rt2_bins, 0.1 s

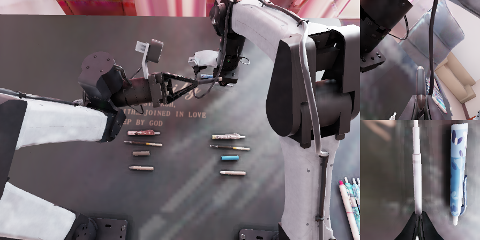R 434 -101 27, -3 -2 -100, 99 -14 -3, 3. L 322 -5 177, 23 -97 -1, -64 -16 75, 9. Camera 59 -11 557, 41 6 -91, 7 -100 -3

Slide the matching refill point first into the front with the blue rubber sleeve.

0 126 125 138 130 122 129 255 128 128 128 128 128 128 255
